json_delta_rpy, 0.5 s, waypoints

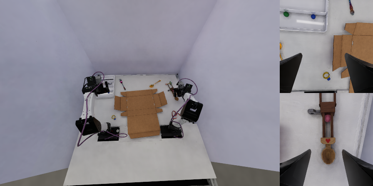R 369 -435 94, 72 5 -70, 16 -98 10, 67. L 330 339 233, 66 -4 -75, 10 -99 14, 93. Camera -167 16 957, 54 -3 -84, -3 -100 1

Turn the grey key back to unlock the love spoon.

{"right": {"position": {"x": 8.1, "y": -3.6, "z": -7.9}, "rotation": {"roll": -0.3, "pitch": -2.3, "yaw": 1.1}, "grip": 0.71}}
